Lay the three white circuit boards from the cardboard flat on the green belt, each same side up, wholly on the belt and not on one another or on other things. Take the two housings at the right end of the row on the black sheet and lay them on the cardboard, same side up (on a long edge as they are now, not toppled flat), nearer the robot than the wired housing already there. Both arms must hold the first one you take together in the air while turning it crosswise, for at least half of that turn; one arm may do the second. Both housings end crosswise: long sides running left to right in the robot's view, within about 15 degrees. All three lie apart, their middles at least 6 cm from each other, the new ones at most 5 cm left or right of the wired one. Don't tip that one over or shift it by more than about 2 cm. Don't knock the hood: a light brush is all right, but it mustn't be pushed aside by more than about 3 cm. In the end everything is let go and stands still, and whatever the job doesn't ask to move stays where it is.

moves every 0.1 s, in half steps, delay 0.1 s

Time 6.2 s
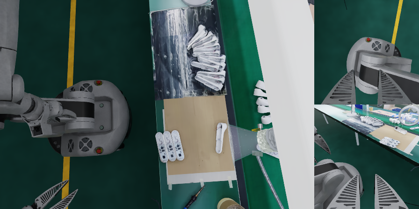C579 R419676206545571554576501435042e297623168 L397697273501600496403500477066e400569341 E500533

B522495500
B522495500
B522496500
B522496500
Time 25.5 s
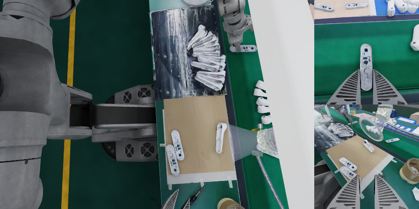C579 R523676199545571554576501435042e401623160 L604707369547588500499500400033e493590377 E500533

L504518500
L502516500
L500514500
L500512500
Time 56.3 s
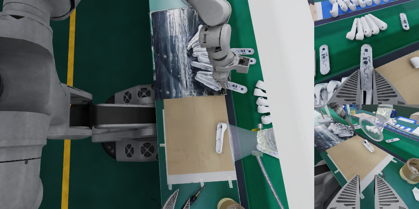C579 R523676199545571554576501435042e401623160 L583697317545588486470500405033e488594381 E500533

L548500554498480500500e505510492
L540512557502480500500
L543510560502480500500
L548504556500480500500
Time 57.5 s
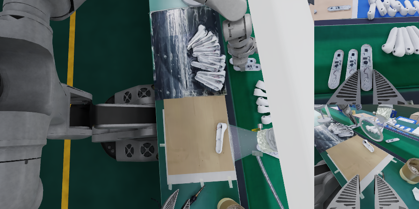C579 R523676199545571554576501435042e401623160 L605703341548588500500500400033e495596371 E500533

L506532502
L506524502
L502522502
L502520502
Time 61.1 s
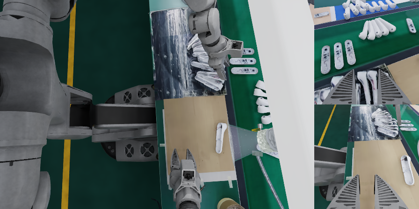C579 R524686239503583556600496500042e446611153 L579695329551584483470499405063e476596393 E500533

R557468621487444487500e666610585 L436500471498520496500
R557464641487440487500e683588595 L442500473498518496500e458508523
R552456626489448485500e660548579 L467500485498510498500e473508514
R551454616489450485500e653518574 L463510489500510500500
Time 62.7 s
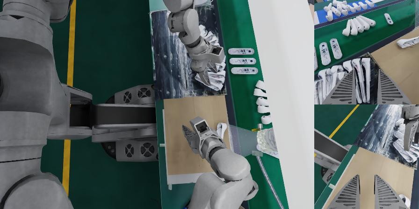C579 R532685267485589542588493547042e485619172 L564695322551582474454500411063e465597399 E500533

R504500504e508480497
Re506478494
R510488499
R504492500
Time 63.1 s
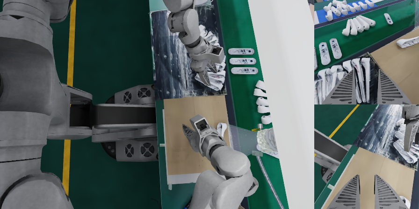C579 R533685268485590542588493547042e486617172 L563695322551582473454500411063e465597399 E500533

hold
hold
hold
hold
hold
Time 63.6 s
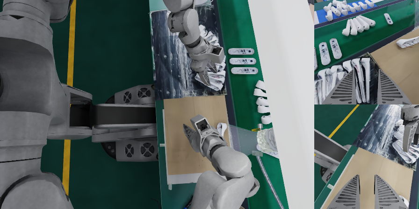C579 R533684268485590542588492547042e486617172 L563695322551582473454500411063e465597399 E500533

hold
L506508494500500500460
L511516489500502500460
L517520485500502498472
L517522485
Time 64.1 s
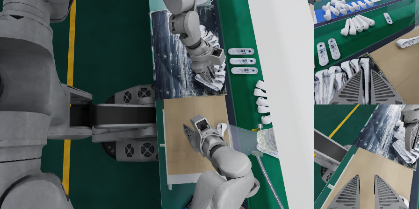C579 R533684268485590542588493547042e486616172 L564696320550582473453500412019e467597399 E500533

L511522489
L506520496
L504520500
L502520502
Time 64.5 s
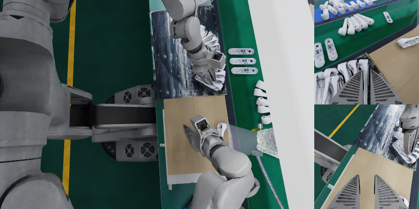C579 R533684268485590542588492547042e486616172 L566700318551582473452500412018e469600397 E500533

L502516502
L504514502
L504510500
L502510498
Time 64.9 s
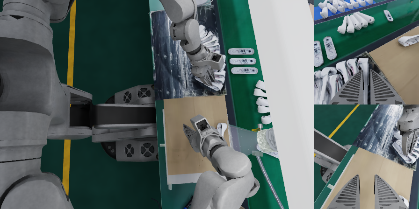C579 R533684268485590542588492547042e486616172 L566703318551582473453500412018e469601397 E500533

L502508500
L504508502
L504506502
L504506502
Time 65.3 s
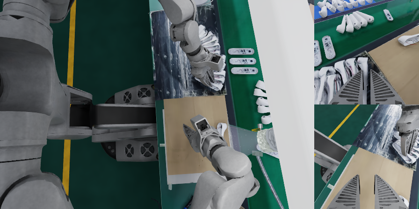C579 R533684268485590542588492547042e486616172 L565704318551582472452500412018e469602396 E500533

L504504502500500500482
L504502502500500500482
L504502502500500500492
L504502502500500498492
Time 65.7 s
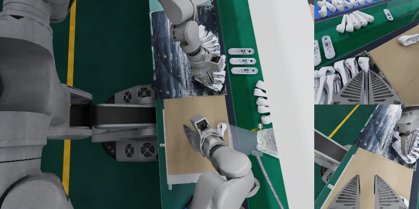C579 R533684268485590542588492547042e486616172 L565704318550582472453499412009e469602396 E500533

L504502502500500498492
L500484498
L497466492
L497448490
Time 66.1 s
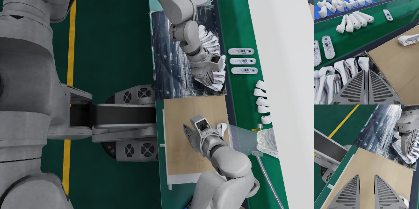C579 R533684268485590542588492547042e486616172 L565703317551582472452500412009e469601397 E500533

L499442492
L502462496
L504484500
L502496502
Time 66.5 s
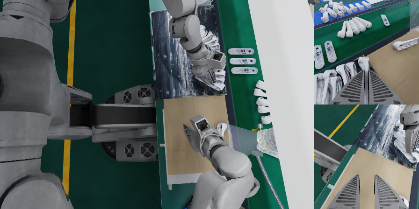C579 R533684268485590542588492547042e486616172 L564695316551582472452500412009e469598397 E500533

hold
Le500508498
Le500510498
L496508498
hold
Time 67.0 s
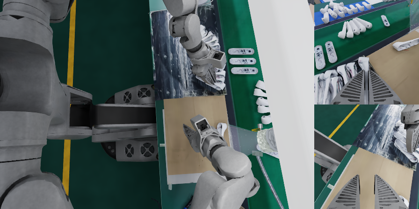C579 R533684268485590542588492547042e486616172 L565694316551581472452500412009e468599397 E500533

hold
L504500502
L504498502
hold
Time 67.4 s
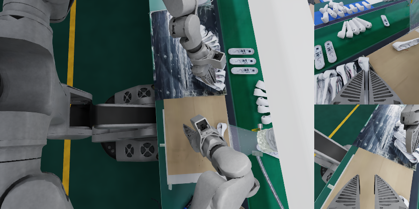C579 R533684268485590542588492547042e486617172 L564695316551581472452500412009e468599397 E500533

hold
R508504523498488500500 L475500490500504502492
R517506543494476500500 L450500476498506502492
R525504558492472497500 L432500467496506504492
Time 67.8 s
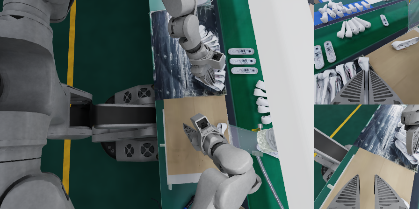C579 R533686270482590540585494552042e489616175 L562695314550582472451500413009e467599398 E500533

R533496561492474495500 L430502466494506504492
R535492561494474496500 L432500469494506504492
R531490561494472496500 L430502468494506504492
R521490540496482496500e540452549 L458500479
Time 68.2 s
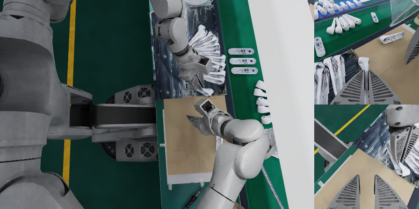C579 R537688281476592531574497567042e501611189 L549695308548581467447496415009e463599400 E500533

R519490538496486498500 L461502481498502504492e486510505
R523492536496484498500 L460500479498502504492e484512505
R515500537496482498500 L448508476496506506492
R508498525498490498500 L465506485
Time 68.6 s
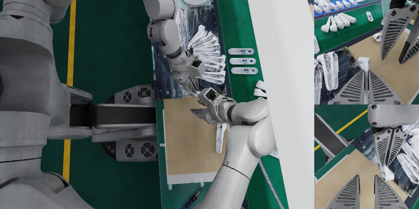C579 R540687287474593525566498575042e508605199 L542695305546581465446494416009e460600401 E500533

R506496521498492500500 L477500490
R507500517496492500500e515470535 L479498488
R511496519498492500500e515468535 L477500486
R513492519500494498500 L479500488498502502492
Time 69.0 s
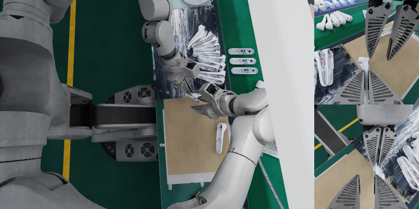C579 R541688291472593522561500579042e511602206 L537695303545581464445494417009e458600402 E500533

R511496515498494498500 L481502490
R505500512 L483500491
R503502510498496500500e506474521 L485500491498502502492
R503502508498494500500e506468521 L483502491
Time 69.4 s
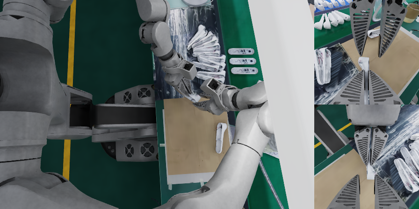C579 R542688293471594520559501581042e512599211 L535695302545581463444493418009e458600402 E500533

R513490513500494496500 L483502491e490510501
R507494511 L487500493e490512501
R502500504 L485506493
Re502488506 L489504493
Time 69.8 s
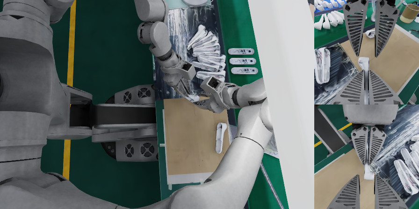C579 R543688295472594519556500583042e513596214 L534695301545581463444493418009e457601402 E500533

Re502488506 L494500496
R506496502 L494500496
R504498502 L494500496
L496500498
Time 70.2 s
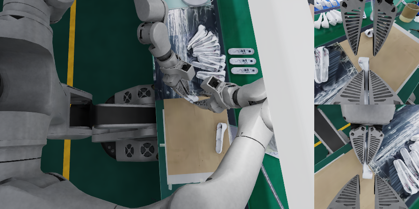C579 R543688295472594519557500582042e513595214 L533695301544581462444493418009e457602402 E500533

hold
hold
hold
hold
hold
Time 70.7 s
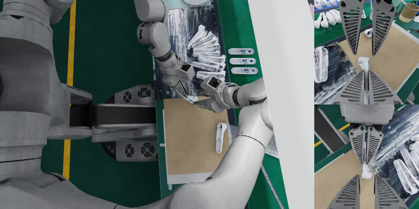C579 R543688295472594519556500583042e513595214 L533695301544581462443492418009e456602402 E500533

hold
R496516504 L500500500498500500509
R492532505
R490544505 L504500502
R490546505e501504514 L504498500
R492538503e501496514 L504500500
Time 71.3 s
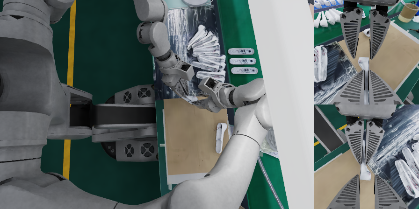C579 R542692296472594520556500583042e513597215 L532695300543581461443491418009e456601402 E500533

R495516510
R499506508500500500495
R498502504500500500495
R496502502500500502495
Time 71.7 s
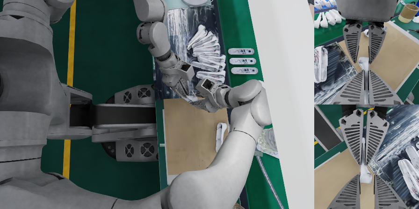C579 R542698297472594519556500583039e513597217 L532695300544581461443491418009e456601402 E500533

R496500500500500502495
R498500500500500500495
R496500502500500500495
R500500500500500500495
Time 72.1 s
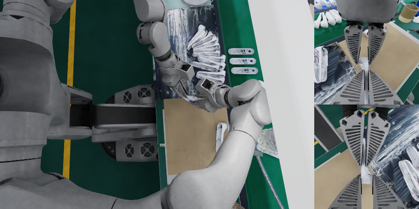C579 R541698297472594519556500583032e513597217 L532695300544581461443492418009e456601402 E500533

R504498498500502500495
R502498500500502500495
R502500500500500500495
R502500500500500500495
